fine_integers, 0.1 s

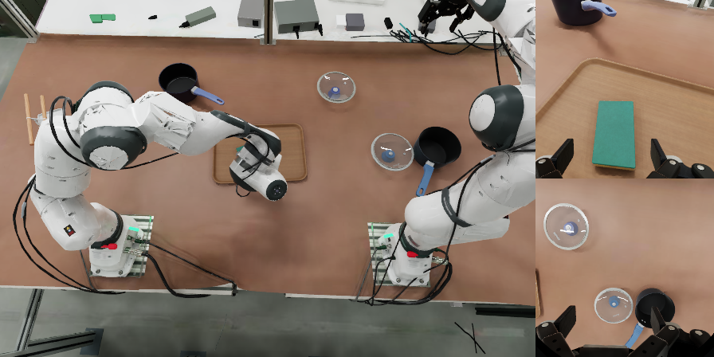R 574 -536 449, -6 -3 -100, 8 -100 2, 89. L 302 51 67, 65 29 -71, 41 -91 0, 89. Camera -224 -22 1153, 38 0 -93, 2 -100 1
57394,-53618,44859,31126,1236,-990,8860,30151,5117,6691,-27003,-5815,-11211,8860

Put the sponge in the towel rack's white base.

57395,-53618,44861,31126,1236,-990,8860,30806,5439,5115,-27020,-5824,-11188,8860
